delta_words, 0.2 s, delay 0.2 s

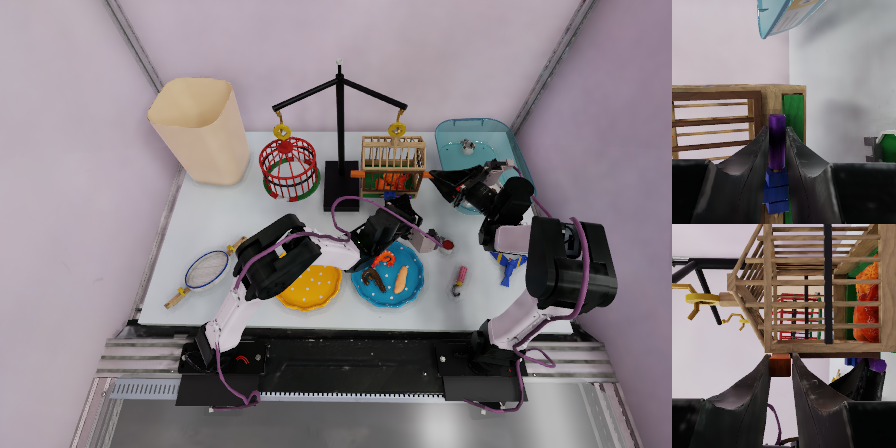R 231 645 524, -61 -1 79, 0 100 2, 14. L 170 730 507, 69 20 70, -4 97 -24, 11. Camera 849, -2 86 51, 100 3 0

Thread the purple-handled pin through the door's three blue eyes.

R right 2 up 1 tipaway 0 close 14 L left 2 up 1 near 1 cw 1 close 11
